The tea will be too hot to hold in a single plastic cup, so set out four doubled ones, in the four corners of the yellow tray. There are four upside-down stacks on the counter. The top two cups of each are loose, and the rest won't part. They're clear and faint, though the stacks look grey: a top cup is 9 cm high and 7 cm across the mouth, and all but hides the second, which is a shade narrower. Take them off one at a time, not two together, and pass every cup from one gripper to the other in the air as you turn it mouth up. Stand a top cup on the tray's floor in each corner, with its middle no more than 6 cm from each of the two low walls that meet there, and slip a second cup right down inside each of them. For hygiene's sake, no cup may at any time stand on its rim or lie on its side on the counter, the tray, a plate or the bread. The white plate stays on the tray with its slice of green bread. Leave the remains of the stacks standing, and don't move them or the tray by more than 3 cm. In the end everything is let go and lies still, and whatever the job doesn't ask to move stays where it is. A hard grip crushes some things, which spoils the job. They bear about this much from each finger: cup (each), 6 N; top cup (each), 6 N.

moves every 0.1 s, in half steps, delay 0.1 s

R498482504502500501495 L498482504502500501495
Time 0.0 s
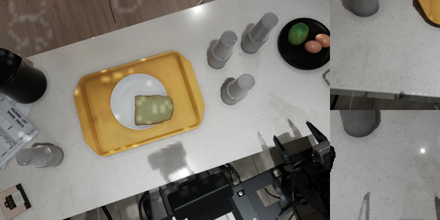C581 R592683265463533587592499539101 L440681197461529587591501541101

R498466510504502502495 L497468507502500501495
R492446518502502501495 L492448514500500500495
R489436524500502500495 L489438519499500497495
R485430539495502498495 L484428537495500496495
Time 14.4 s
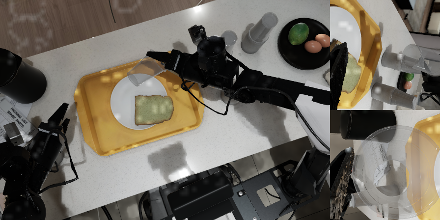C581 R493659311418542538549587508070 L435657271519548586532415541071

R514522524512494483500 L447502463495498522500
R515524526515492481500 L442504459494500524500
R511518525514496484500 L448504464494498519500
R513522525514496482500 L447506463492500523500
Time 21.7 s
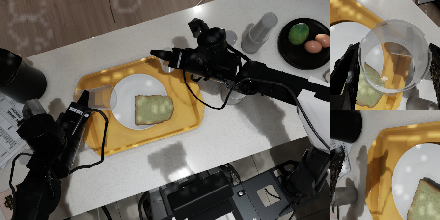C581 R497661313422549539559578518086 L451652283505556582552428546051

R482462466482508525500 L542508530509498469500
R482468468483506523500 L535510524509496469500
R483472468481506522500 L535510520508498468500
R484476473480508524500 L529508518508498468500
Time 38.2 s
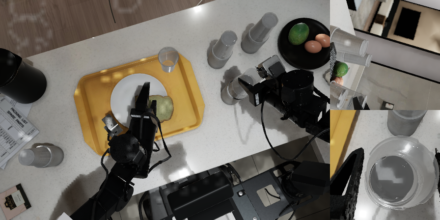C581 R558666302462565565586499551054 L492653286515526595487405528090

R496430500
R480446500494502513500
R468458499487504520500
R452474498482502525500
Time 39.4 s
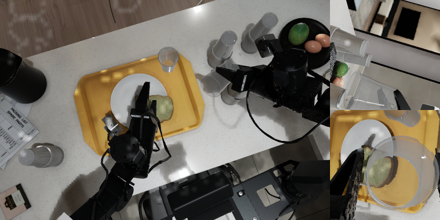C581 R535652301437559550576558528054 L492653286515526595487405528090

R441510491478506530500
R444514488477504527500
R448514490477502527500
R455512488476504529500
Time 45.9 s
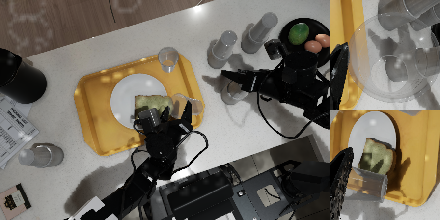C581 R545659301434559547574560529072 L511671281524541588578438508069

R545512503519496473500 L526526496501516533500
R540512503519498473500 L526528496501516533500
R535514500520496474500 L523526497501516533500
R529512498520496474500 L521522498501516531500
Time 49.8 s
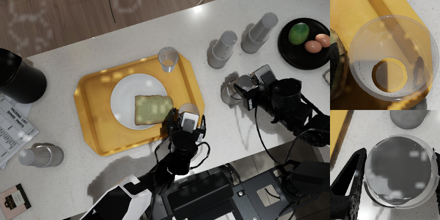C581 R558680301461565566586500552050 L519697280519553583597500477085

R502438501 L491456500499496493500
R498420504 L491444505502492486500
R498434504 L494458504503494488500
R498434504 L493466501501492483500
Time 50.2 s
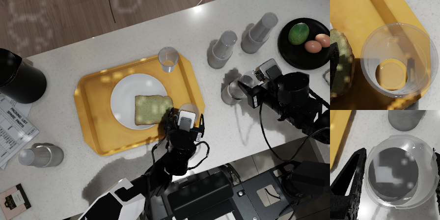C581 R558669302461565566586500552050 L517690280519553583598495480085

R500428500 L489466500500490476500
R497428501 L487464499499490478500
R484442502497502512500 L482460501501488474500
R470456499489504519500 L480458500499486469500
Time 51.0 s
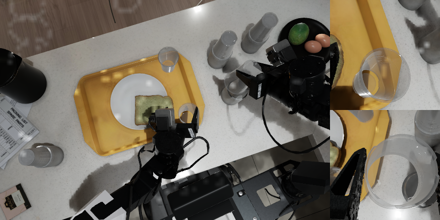C581 R549653301451564559586527543050 L511676280524546586590455499085

R440502497476506529500 L466462502498482466500
R442502498478506530500 L467462501499484467500
R440504497477506531500 L462462503499484467500
R443506496477506531500 L462464501499484467500
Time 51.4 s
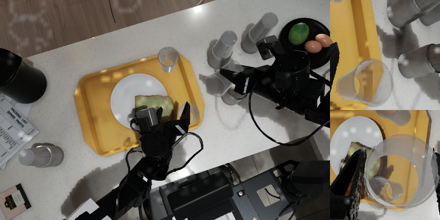C581 R537652301439561551579552532050 L505669281524541588575435510085

R442508494478506530500 L462464503499484467500
R442510494476506529500 L462464503499484467500
R446510493476504529500 L461466504499482467500
R450510493477506527500 L462466503499484467500
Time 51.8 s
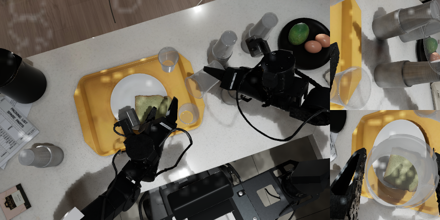C581 R526652300428553546566573518050 L498663282523536590556419518085

R458510492476506529500 L466470502499484467500
R460510491478504530500 L467470505499482467500
R470510493479506528500 L473476506498484466500
R473508492477506527500 L477476507499484467500
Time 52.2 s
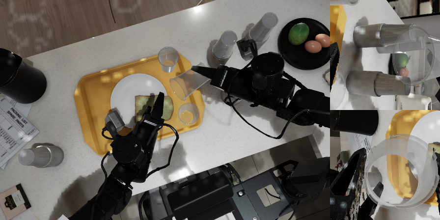C581 R519653299420543542548588502050 L493659282521533592532409525085

R483508494486504518500 L483482503500490480500
R485508495486504518500 L489484506500490480500
R483504494481504522500 L490482508500488476500
R487506494486502516500 L492484507502490481500
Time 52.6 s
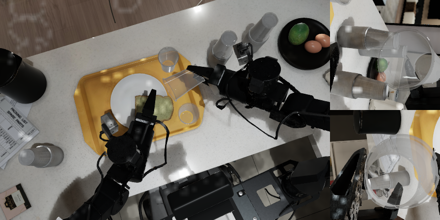C581 R515652298415535540533594489050 L491656283520531593515405528085

R489506495486504518500 L499488508501488478500
R485504493480506524500 L503490508500486471500
R489506495486504516500 L506490507500490480500
R489508495490502513500 L511496505498494484500
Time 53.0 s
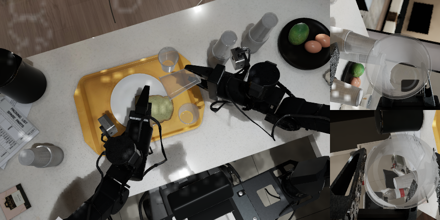C581 R513653297413528540520595478050 L490654285516528595498404529085

R489504495486502518500 L513496506498492479500
R492506494491500511500 L509496504499494487500
R496508498 L506496501
L503496499
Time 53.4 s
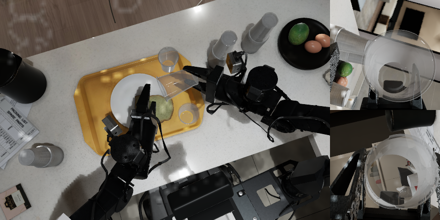C581 R512653296411523540512595473050 L492654285515528595489405529085

L503496499
hold
hold
hold
hold
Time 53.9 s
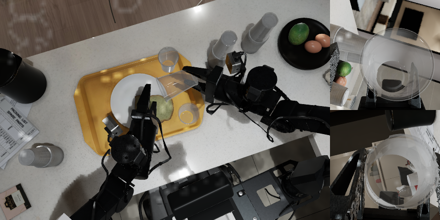C581 R512653296411523539513595473050 L492654285515527595488405529085

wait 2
L512494508502500501495
L526488516500500500495
L536494518500502500495
L538500517500502500495
L524506511499500502495
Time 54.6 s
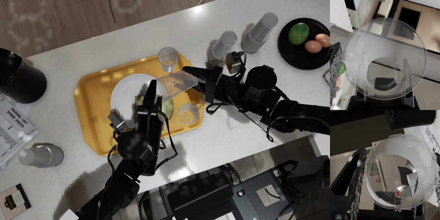C581 R512653296411523539513595473050 L497652288515526596487405528079

L512504503499502502495
L502502501500500500495
L500500500500500500495
L500502500499500502495
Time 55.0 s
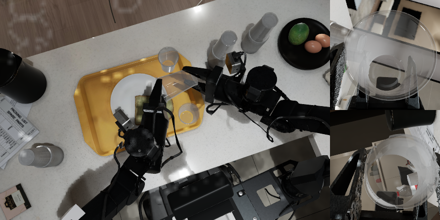C581 R512653296411523539512595473050 L498652289515526595487405528072

L500502500499500502495
L500500500500500500495
L500498500500502500495
L500500500500502500495
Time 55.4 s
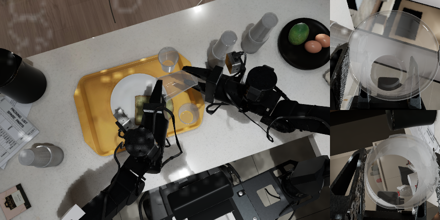C581 R512653296411522539512595473050 L499653289515527595488405529066

L499500502500500500495
L499500502500500500495
L499500502500500500495
R502502501501500498520 L497498501500500500509
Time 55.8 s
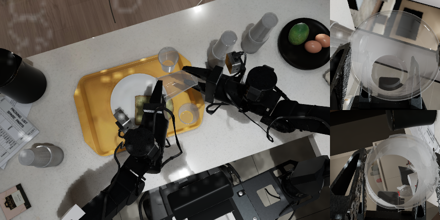C581 R512653296411522539512595473050 L499653289515527595488405529065

R504502502501500498520
R519500511502500495512 L489500495499502506500
R536498523506500492500 L480502491501504512500
R544496533514498484500 L481506483501510522500
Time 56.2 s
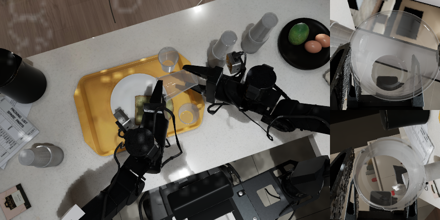C581 R514656297411527538518595473070 L498653288516527595491405529065

R545490538521496479500 L483508479501514531500
R541490540521498477505 L500510480502516534500
R540492542520498476505 L510514483501514533500
R538496541520496476500 L519516487501516533500
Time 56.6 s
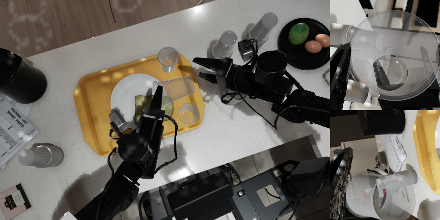C581 R522656304416538538536593488075 L497654285519529594516405526065

R538496543520496476500 L526514490500518535500
R535498544520496474500 L526514490500516535500
R532500545520496474500 L528514491501516533500
R531506544518496475500 L528514495501518533500
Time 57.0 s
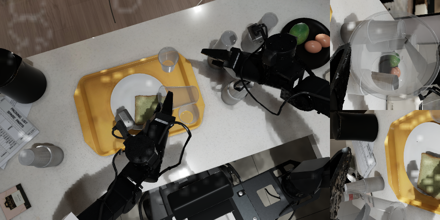C581 R529656312422547541553585504075 L502656283522533592541412522065

R531506544518498475500 L528516495500518535500
R530508546519496473500 L527514494502516536500
R530508546520496474500 L528514495502516534500
R529510548519498473500 L528516495501516533500
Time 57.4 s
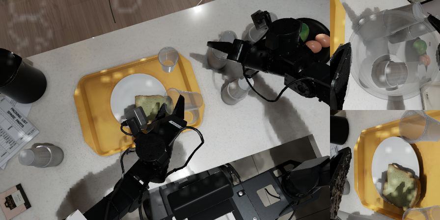C581 R534658319429555544567572518075 L507658282524537590564425514065

R530512546519498473500 L528516497501516533500
R526510545518496475500 L528516497501518533500
R527512543519496473500 L528516497500518535500
R524514539519496473500 L525518498500516535500
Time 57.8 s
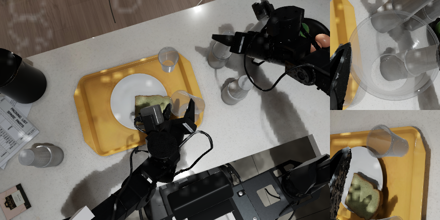C581 R540660328439561550578555529075 L512661281524542587582443505065

R520514533519496473500 L525518498502516534500
R516514527519496473500 L525520498502516534500
R514512524518496475500 L523520497501516533500
R507506514511498485500 L516514498500510520500
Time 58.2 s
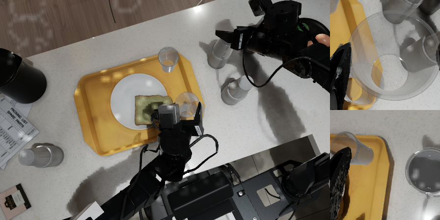C581 R544663333449565557586534538075 L516664281523547586593465494065

R504506511511496485500 L512512499500510520500
R506506511515494481500 L510514498501512527500
R502506510513496486500 L509512500499510522500
R501506507514496484500 L509514500498512523500
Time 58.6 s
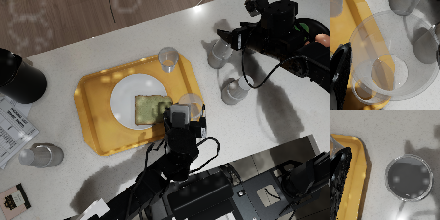C581 R545664336455565561588521542075 L518666280522549584597478488065

R501510507516496479500 L506514501502514529500
R497508503511496485500 L505512498502510521500
R497510501510496487500 L505514498499508517500
R499510502512496483500 L503514499499510522500
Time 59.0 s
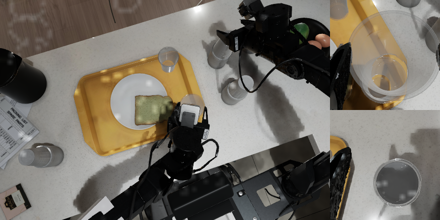C581 R546666337462564566589505546075 L519668280520552583598494481065

R498506499507496490500 L503510499501506513500
R496502498 L502506501
hold
hold
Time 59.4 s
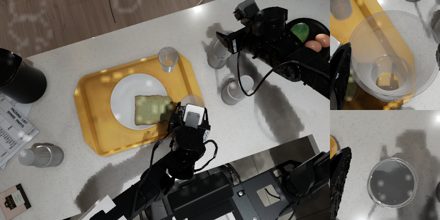C581 R546667337464565567588500547075 L519669280519553583598499478065

hold
hold
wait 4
L501516498
L502532496
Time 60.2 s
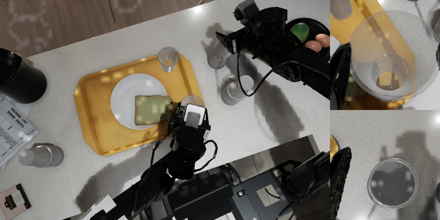C581 R546667337464564568588500547075 L519669281519552583598499478065

R502514496 L502558495
R501530492 L500576496
R502546490500500500495 L497582497
R503550493500500500495 L496582498
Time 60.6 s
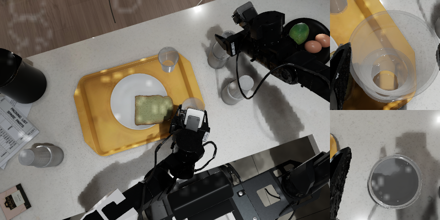C581 R545672336463563568588500548073 L520681280519552583598499478065

R502546496498502499495 L496564498
R501540498498502499495 L496550498
R500530500498500499495 L496530500
R503520499498500499495 L496520500
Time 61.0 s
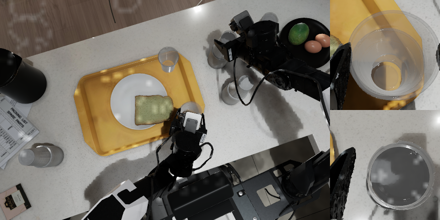C581 R546679335464564568588500547066 L520690280519552583598500478065

R502508501500500500495 L496512500498500499526
R502504501500502500495 L497506501498500499526
R504504502500502500495 L497502501500500500515
R502502501500500500495
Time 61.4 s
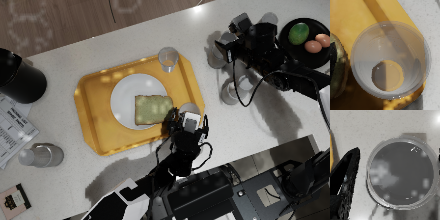C581 R546679335463563568588500547059 L520692280519552583598500478090

R502502501498500499495
R501502503498502499495 L497504501
R502502501500502500495 L497502501
R502504501500500500495
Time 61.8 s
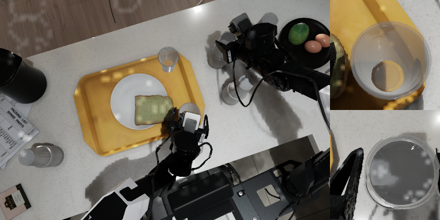C581 R546680335464564568588500547055 L520692280519552583597500478090

R502502501500500500495
R502482501498500499509 L494480499
R502462501 L491458500
R501434503 L484444502499496493500
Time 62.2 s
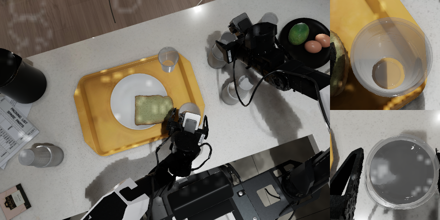C581 R546678335464566567588500547055 L519692279519556581597501476090

R500408504 L476428505502492481500
R498402504 L472438503500490476500
R499408502 L471452502499490473500
R499426502 L472464503499490478500
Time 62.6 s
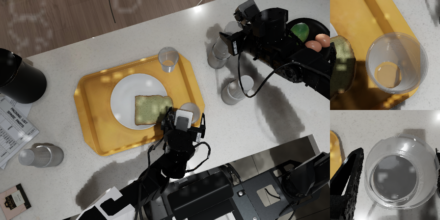C581 R546663335464565566588500548055 L515681279522552582597486482090

R481444485498504510500 L466464502498488475500
R460456467490506517500 L462462501498488471500
R464472468492502514500 L469472501498490479500
R459482469491502516500 L469474501499492482500
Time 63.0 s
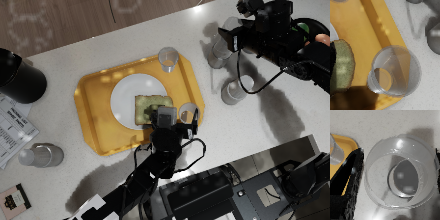C581 R540654331460565565589509545055 L509674280525549584595470490090

R453492459487504520500 L468476499497492477500
R449494457487502520500 L465480500496490479500
R447496457487502520500 L462472501499488478500
R444498453484504521500 L462474501497490477500
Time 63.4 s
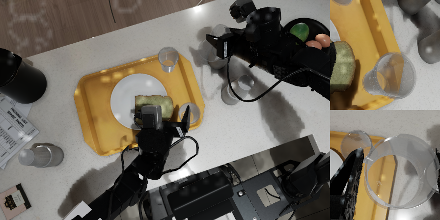C581 R531653323453565560588526540055 L504670280528547584589455496090

R447500457487502520500 L462478501496490479500
R447502457487502520500 L460476502497488477500
R444504453484504521500 L459476499498488475500
R450504460486502518500 L462480501498490479500
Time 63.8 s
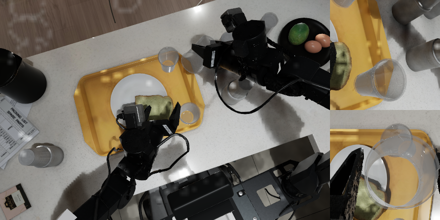C581 R521652314445563555583544533055 L498666280530544585580440503090

R448508459484504521500 L456476500498490475500
R444508458479506528500 L449474501497486468500
R443510455478504530500 L440470502497484468500
R449510462478506530500 L442470502497484468500
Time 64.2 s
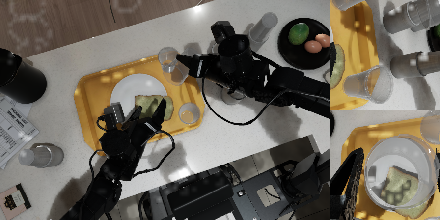C581 R510652307435558550574563523055 L489662281532540586566425510090

R455510464478506530500 L446476504496484465500
R459508469478504530500 L450480504496484465500
R466508474478504530500 L455482502497486468500
R470506478478506530500 L460482502497486468500
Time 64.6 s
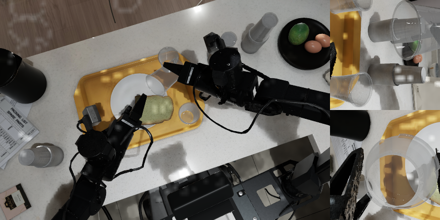C581 R502653301425549544558581508055 L481658281533535588544412519090

R474508480478506530500 L465482504498484466500
R475508482479506528500 L470484504497484468500
R487508490488502517500 L481492503497492481500
R489506491488502517500 L483490503499492482500
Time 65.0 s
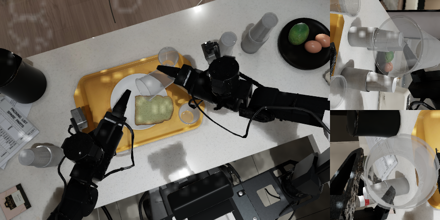C581 R498653297418540541542590495055 L475656282532531590524406524090

R486502492483506523500 L485488504498490475500
R490502493486504518500 L488492503498492479500
R488506492485502519500 L493492506499490478500
R485504493481506527500 L497490507498488471500
